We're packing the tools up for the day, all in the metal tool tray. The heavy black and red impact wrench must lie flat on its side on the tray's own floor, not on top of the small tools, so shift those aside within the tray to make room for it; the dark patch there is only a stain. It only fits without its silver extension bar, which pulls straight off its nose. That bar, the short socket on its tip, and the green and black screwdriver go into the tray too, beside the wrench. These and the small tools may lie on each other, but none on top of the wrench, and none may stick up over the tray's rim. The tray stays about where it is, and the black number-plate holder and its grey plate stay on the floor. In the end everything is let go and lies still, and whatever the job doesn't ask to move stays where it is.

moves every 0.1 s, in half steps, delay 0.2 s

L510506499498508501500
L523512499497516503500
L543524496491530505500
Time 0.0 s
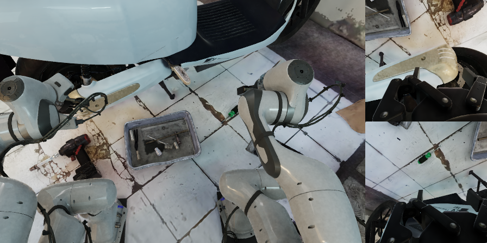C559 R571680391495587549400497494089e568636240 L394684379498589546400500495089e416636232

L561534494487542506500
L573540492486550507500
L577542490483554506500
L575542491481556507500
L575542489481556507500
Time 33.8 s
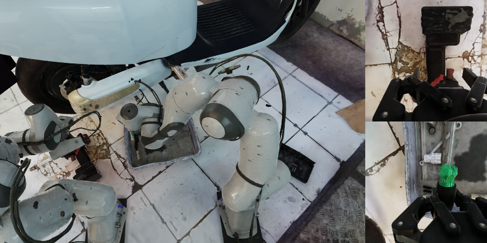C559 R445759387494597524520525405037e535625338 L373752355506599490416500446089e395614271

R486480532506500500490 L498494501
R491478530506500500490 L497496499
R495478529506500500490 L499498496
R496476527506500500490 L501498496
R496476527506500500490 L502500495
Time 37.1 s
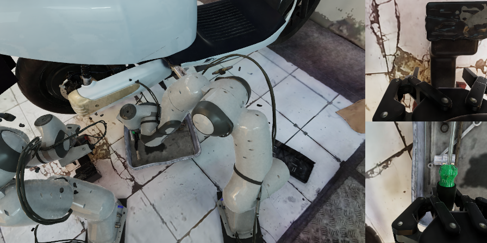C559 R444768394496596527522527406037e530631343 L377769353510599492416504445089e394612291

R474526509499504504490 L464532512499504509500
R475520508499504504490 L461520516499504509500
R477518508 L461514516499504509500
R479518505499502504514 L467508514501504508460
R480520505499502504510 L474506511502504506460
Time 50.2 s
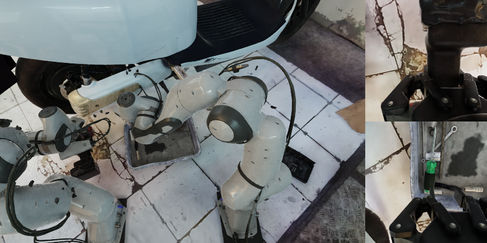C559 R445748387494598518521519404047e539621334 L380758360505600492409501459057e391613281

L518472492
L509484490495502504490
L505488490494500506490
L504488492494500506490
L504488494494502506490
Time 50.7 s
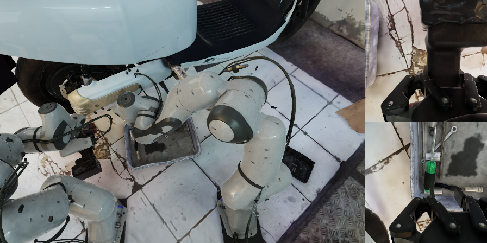C559 R445748387494598518521519404047e539621334 L383755360507600493408503460057e389615273

L505488496495502504490
L502490499
L501494502
L499496503
hold
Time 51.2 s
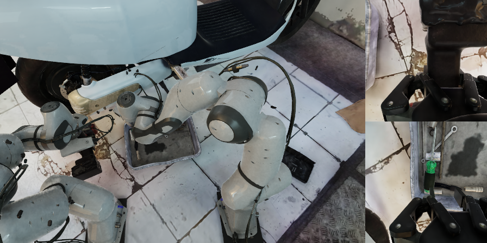C559 R445748387494598518521519404047e539621334 L384753359505599491408501460057e389615272

hold
hold
hold
hold
hold
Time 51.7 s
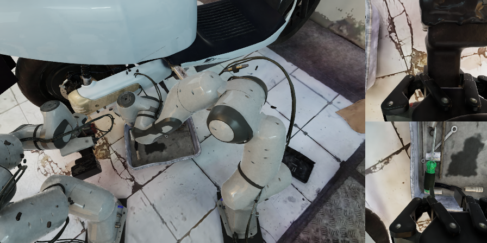C559 R445748387494598518521519404047e539621334 L384753359504599491408500461057e389616271

L497504499
L497504499
L497504499
hold
hold
hold
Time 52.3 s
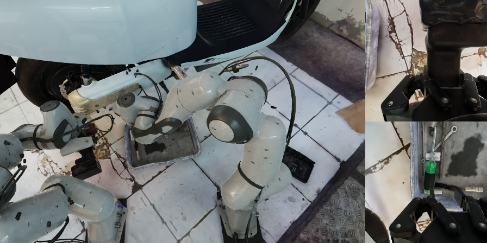C559 R445748387494598518521519404047e539621334 L384753359505599490408500460057e389616272

hold
hold
hold
hold
hold
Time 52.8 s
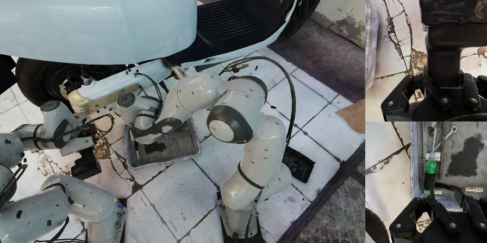C559 R445748387494598518521519404047e539621333 L384753359504599490408500461057e389615272

R521492488497498499500 L522498503502504499490
R543486477493498498500 L542496507502506499490
R566476465490494497500 L566494507502510499490
R583468459490492495500 L585494507502512499490
R592464454490490495500 L597492505501512497490
R577470461494492496500 L584492503501508497490
R581470459494490494500 L584492499502510495490
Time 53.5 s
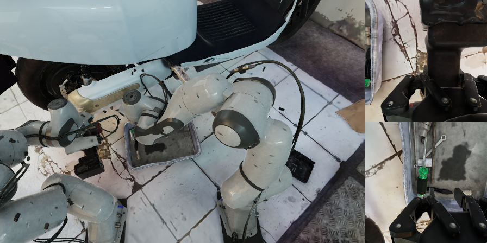C559 R454746381495599511522512403047e543617326 L392753361502599489405498467057e389615274

R582472457493490492500 L585492496502510495490
R590470454491490492500 L594490495502512495490
R572472465494490494500 L580490494502508495490
R576470468496490493500 L588490491502512495490
R579468466496488493500 L593492487502514493490
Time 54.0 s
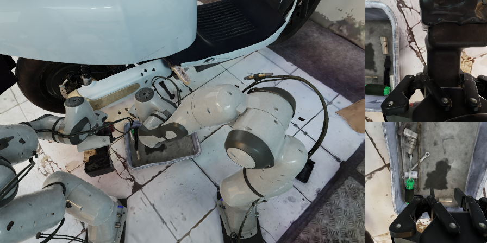C559 R467741374497600504525505403047e548612311 L405752362500599489403497476057e388614277

R584468467494488494500 L600492485502518493490
R586464473496488495500 L607492480500520494490
R583464478497488497500 L610492477501522496490
R577464478499486498500 L609492477501524496490
R578464480499486498500 L607494474501526496490
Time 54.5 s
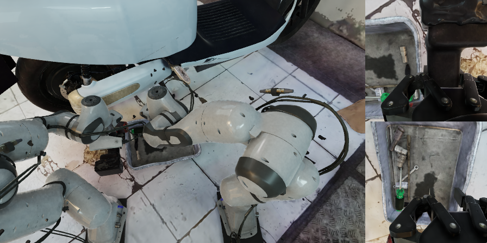C559 R480737369499600500528501404047e552611297 L419751362499599489401498488057e388614280

R578462482499484498500 L605496472501528496490
R569466485499486498500 L589498476501526496490
R573464485499484498500 L585498475501530496490
R580464485499484498500 L582500474499534498490
R563470487500486500500 L563500480499528498490
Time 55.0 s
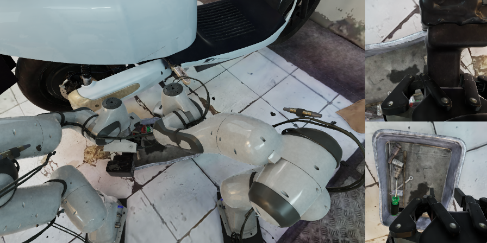C559 R495731367499600500534500406047e560612282 L439750358498599490400499509057e388613285

R568468487500486500500 L559500480499534498490
R573466485500484500500 L555500481499540498490
R559472486499486498500 L542500486497532497490
R556470489501486497500 L547498482497538497490
R554470490501486497500 L550498481497544499490
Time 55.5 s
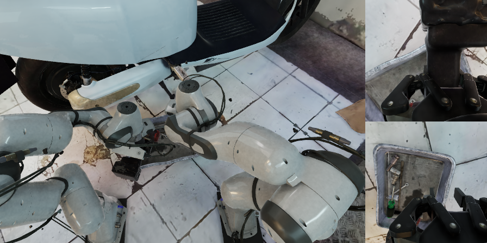C559 R508725366499600500539500408047e566615271 L450750353496600491405499531057e390613289

R542474492501486496500 L552496478497550499490
R532476495501486496500 L553496475497554499490e510498524
R518480496501486496500 L545494478497556499490
R510482499501486496500 L537492483497556499490
R506484500500486494500 L522490490498556501490
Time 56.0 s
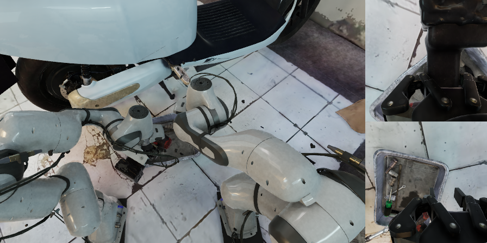C559 R514721364497600500543501410047e570618264 L460749349494600493419499559057e391612293

R504484501500486494500 L511488496498556501490
R504484501500488494500 L499486503498556501490
R503480503498488494500 L491482505499558503490
R503478503498488494500 L486480507499558503490
R502476506498486494500 L486476507498558501490
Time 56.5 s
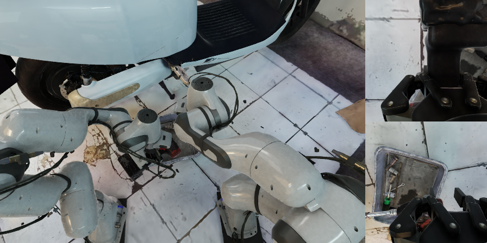C559 R514720363497600501547502412047e571619262 L465748347492600495441500581057e392612295

R500476506500486494500 L486474507497558499490
R500476506500486494500 L485472505497558499490
R499476504500488494500 L482470504499560498490
R499476504498488494500 L482468504499560498490
R500476506498488494500 L482468504499560496490
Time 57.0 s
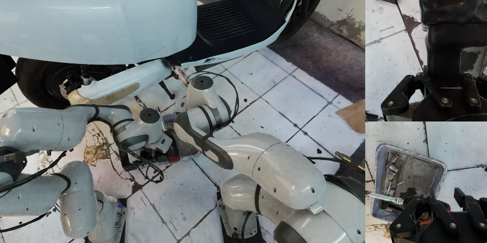C559 R514717363497600501551502414047e572620261 L463746349488599498477499597057e389613296

R500476506498486494500 L480468503499560496490
R500476506498486494500 L478470503499560496490
R498476507498488494500 L477472501499560496490
R493478504498488494500 L477472500499560496490
R489480504498488494500 L476474498498560494490
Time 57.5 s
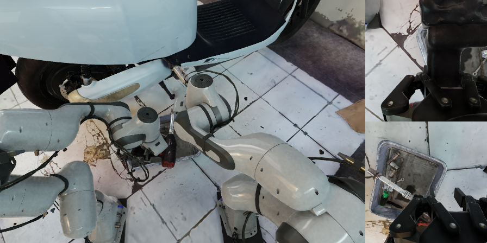C559 R513715363497600500555502417047e573620261 L460742351487599502513500599057e383615295

R482484502498490494500 L474474498498560494490
R475488502498490494500 L474474498498562494490
R466492501496492495500 L474472498498562494490
R460496499496492495500 L474472498498562494490
R453500499494494496500 L477472500500562494490
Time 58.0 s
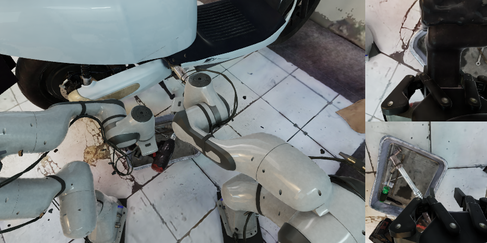C559 R510713362496600501558503419047e574620262 L455739353488599505547502588057e374619293

R449504499494496496500 L478474499499560492490
R454504503495498498500 L484478497499546492490
R457504504 L489482498499534492490
R460502507 L492484496502526493490
R460502507 L495486498502524493490
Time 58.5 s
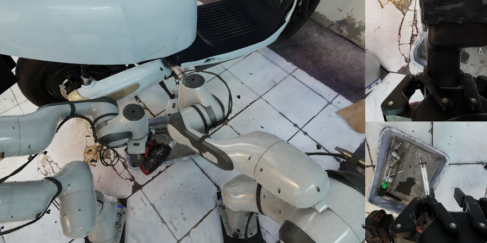C559 R506713360496600499560502420047e574619264 L451736354490599506570503572057e366624291

R458502508497498497500 L496488499502522495490e456536490
R465502508 L497488499502516495490e459534493
R465504508 L501490497502512493490
R463504509 L507490496502510493490
R465504510 L511490494502510493490
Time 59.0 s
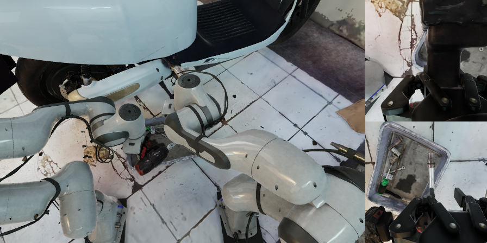C559 R502713359496600499560501420047e573618265 L449736355490599507576503565057e361627290

R470502510 L511490494502510495490
R474502511 L509490495501508496490
R478502510 L505492496
R478502510 L502496499
R478502510
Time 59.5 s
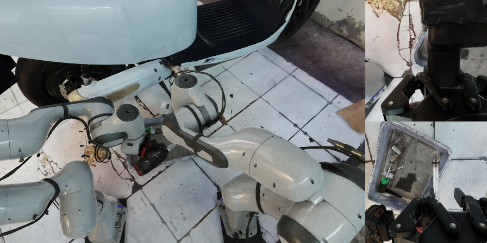C559 R500714359496600498561501420047e572617267 L450735354493599508578501562057e359630290

R482502510
R488502508
R496502508
R503500508
R506498506
